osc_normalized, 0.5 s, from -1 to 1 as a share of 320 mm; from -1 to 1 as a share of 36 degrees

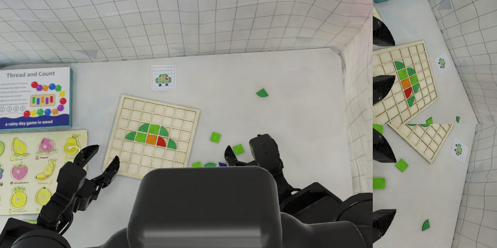R 222 -145 96, 61 16 -77, 25 -97 0, 75. L 226 207 117, 63 -44 -65, -58 -82 -1, 48. Camera 95 17 1264, 16 -2 -99, -10 -99 0

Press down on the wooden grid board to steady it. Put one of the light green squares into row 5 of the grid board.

[-0.001, 0.013, -0.073, -0.026, 0.108, 0.040, -0.24, -0.020, -0.002, -0.085, 0.031, 0.052, -0.268, 0.71]
